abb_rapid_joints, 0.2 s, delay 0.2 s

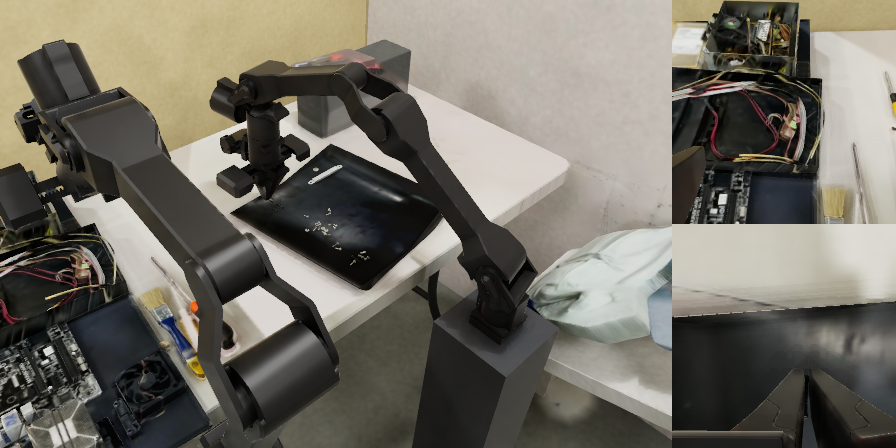R joints 12 140 121 -68 1 6, 478 -132 32, 7 0 -100, 11 -99 1, 1. L joints -2 69 74 -44 0 1, 350 222 298, 78 -2 -63, -3 -100 -1, 86. Camera -286 367 718, 57 -51 -64, -66 -75 1
T_ROB_R: MoveAbsJ [12.0,139.6,121.1,-67.6,1.0,5.7], vmax, fine, tool0;
T_ROB_R: g_MoveTo 1.5;
T_ROB_L: MoveAbsJ [-1.5,69.0,74.2,-44.2,0.0,0.5], vmax, fine, tool0;
T_ROB_L: g_MoveTo 86.0;

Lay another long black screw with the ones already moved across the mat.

T_ROB_R: MoveAbsJ [11.9,143.7,125.2,-67.6,0.4,1.2], vmax, fine, tool0;
T_ROB_R: g_MoveTo 0.0;
